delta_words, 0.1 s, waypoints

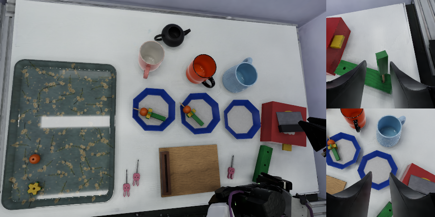R 474 435 45, -32 50 80, 93 0 37, 26. L 515 601 -142, 99 15 4, 1 15 -99, 35. Camera 708, 21 97 15, 98 -21 0

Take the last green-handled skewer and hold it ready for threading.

R right 0 tipaway 0 open 1 L right 1 down 20 near 3 tipnear 1 tipleft 2 close 1
